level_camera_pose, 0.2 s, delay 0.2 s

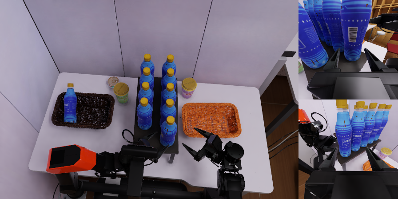R 166 955 387, -79 0 61, 61 0 79, 82. L 52 1011 397, 77 -1 63, 64 2 -77, 73. Camera 1262, 0 86 51, 100 0 0
R541739347421500561561500579082 L513753349577499563564502423073

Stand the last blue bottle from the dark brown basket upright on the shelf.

R554740358452502587587500549082 L486754358568512572572503431074
